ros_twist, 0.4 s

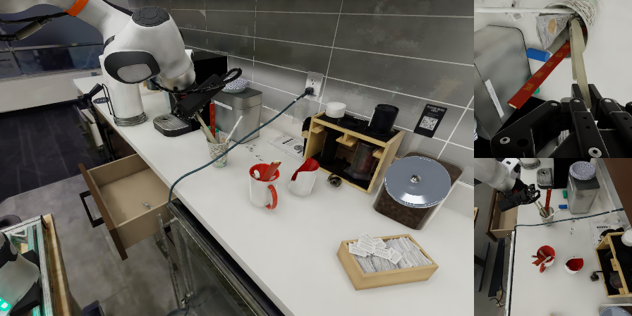R 591 60 416, 43 33 -84, -90 4 -44, 12. Camera 245 -581 722, 52 65 -55, 78 -62 1

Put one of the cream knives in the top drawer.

twist: {linear: {x: -0.001, y: -0.001, z: -0.001}, angular: {x: 0.00, y: 0.00, z: 0.00}}
gripper: {position: 0.000}
